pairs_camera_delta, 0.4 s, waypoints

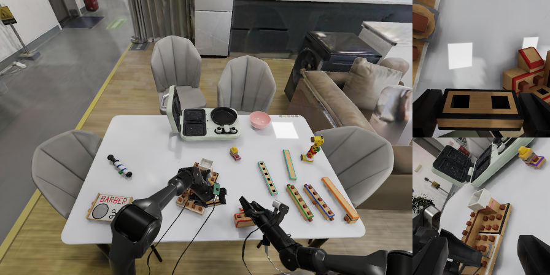R 160 244 756, -45 -49 75, 62 43 65, 59. L 34 268 829, 42 65 64, 91 -29 -31, 63. Camera 875, 2 -69 -73

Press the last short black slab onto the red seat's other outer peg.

R: position x=+1 y=-1 z=+1 rotation rx=+0.1 ry=+0.2 rz=+0.4 grip=+1 | L: position x=+59 y=-29 z=-26 rotation rx=-9.6 ry=-2.4 rz=-19.3 grip=-13
